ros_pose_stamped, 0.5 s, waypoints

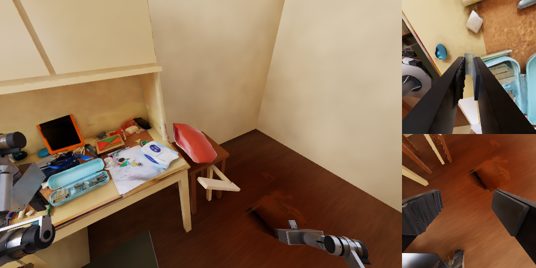R 615 -399 -186, 51 1 -86, 0 -100 -1, 72. L 612 612 44, 0 0 -100, 97 25 0, 11. Base. Camera 252 -2 627, 82 0 -57, 0 -100 0
right_pose: {position: {x: 0.6151, y: -0.3988, z: -0.1861}, orientation: {x: -0.965, y: 0.000, z: -0.262, w: 0.004}}
right_gripper: {position: 0.0720}
left_pose: {position: {x: 0.6123, y: 0.6123, z: 0.0442}, orientation: {x: -0.612, y: -0.791, z: 0.000, w: 0.000}}
left_gripper: {position: 0.0108}
base: {forward: 0.0000, left: 0.0000, turn_left: 0.000}

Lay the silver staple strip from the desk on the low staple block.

right_pose: {position: {x: 0.6151, y: -0.3989, z: -0.1861}, orientation: {x: -0.965, y: 0.001, z: -0.262, w: 0.004}}
left_pose: {position: {x: 0.6413, y: 0.5980, z: 0.0641}, orientation: {x: -0.817, y: -0.577, z: 0.003, w: 0.000}}
left_gripper: {position: 0.0079}
base: {forward: -0.0003, left: 0.0000, turn_left: 0.001}
